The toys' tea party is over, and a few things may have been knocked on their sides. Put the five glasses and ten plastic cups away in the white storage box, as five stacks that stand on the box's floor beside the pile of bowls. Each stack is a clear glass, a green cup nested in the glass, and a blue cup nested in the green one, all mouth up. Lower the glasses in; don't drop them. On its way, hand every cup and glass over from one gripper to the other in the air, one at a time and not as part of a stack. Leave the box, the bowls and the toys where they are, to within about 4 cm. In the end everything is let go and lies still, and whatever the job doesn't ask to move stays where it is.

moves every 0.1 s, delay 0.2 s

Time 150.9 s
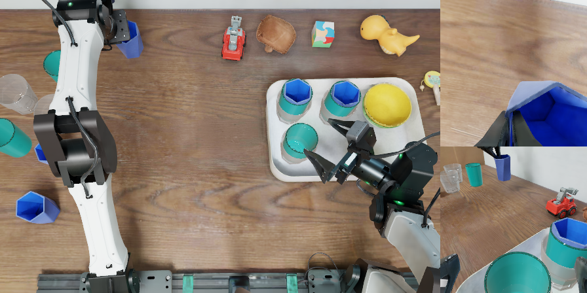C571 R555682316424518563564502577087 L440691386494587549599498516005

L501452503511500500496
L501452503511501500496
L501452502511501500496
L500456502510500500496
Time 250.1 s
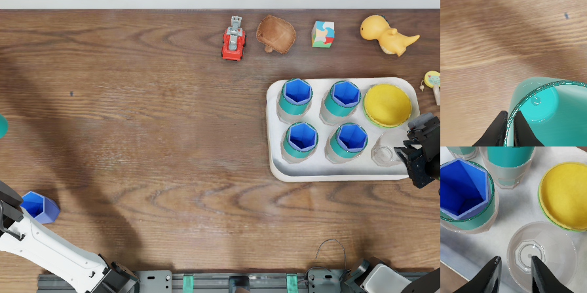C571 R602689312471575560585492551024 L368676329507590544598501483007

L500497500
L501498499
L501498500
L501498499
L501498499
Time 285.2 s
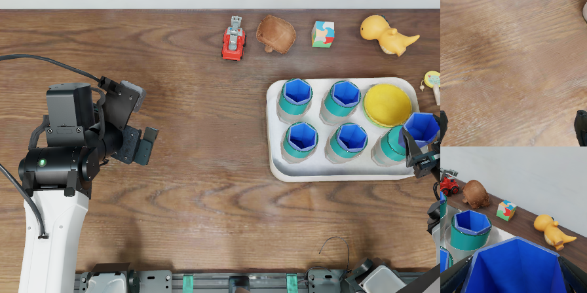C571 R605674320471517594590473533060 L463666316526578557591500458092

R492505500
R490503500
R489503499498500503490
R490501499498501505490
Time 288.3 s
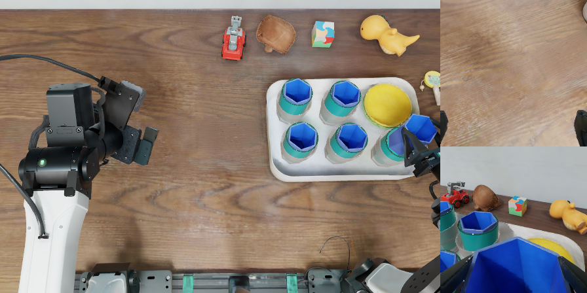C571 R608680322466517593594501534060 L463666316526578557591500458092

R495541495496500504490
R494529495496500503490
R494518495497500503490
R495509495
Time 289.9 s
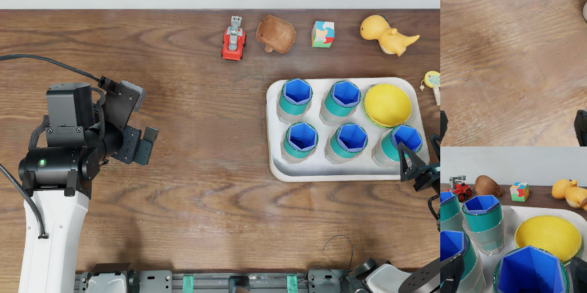C571 R610684314467522592594513531080 L463666316526578557591500458092

R508448485508496489512
R508449486510496487506
R507450486511497485500
R505462492510497485500
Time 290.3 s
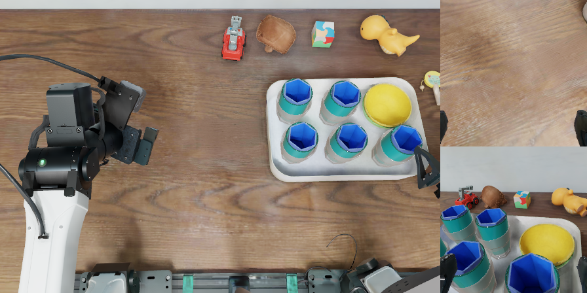C571 R612672308466522591594517531092 L463666316526578557591500458092

R503473497510497486500
R501482500508498489500
R500485499505499494500
R499486499504499496500
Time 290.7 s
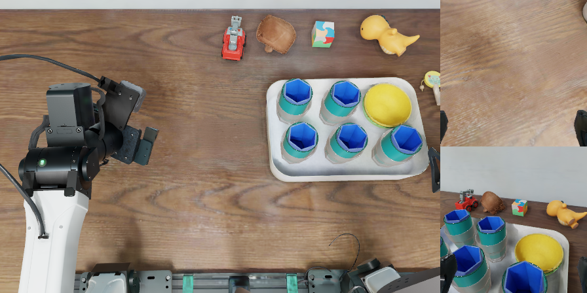C571 R614664306466520592594507533092 L463666316526578557591500458092

R499486499504499496500
R500487500504499496500
R500491500502499498500
R500496500
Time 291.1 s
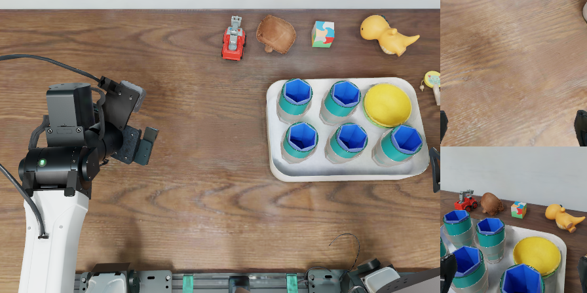C571 R614662306466519592594504534092 L463666316526578557591500458092

hold
hold
hold
hold
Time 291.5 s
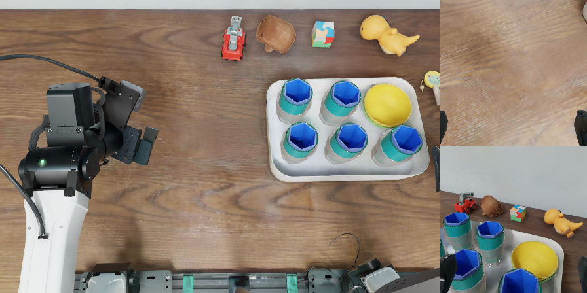C571 R613660306466518592594501535092 L463666316526578557591500458092

hold
hold
hold
hold
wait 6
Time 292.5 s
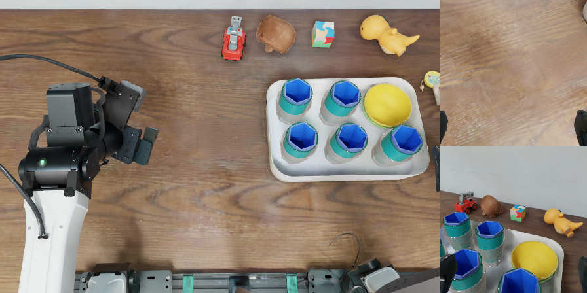C571 R614661306466518592594501535092 L463666316526578557591500458092

done
